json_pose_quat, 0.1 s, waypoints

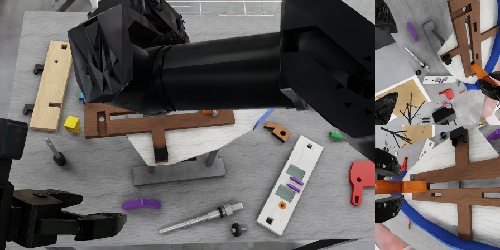R 488 -108 250, 4 -55 -84, 100 8 -1, 33. L 293 62 226, 20 -69 -69, -42 -70 57, 101. Camera 153 3 867, 40 -10 -91, -6 -99 8
{"right": {"position": [0.488, -0.108, 0.250], "rotation": [0.208, 0.651, 0.703, -0.197], "gripper": 0.033}, "left": {"position": [0.293, 0.062, 0.226], "rotation": [0.349, 0.905, -0.166, 0.175], "gripper": 0.101}}

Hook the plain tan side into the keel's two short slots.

{"right": {"position": [0.489, -0.101, 0.260], "rotation": [0.209, 0.652, 0.703, -0.191], "gripper": 0.034}, "left": {"rotation": [0.346, 0.907, -0.164, 0.174]}}
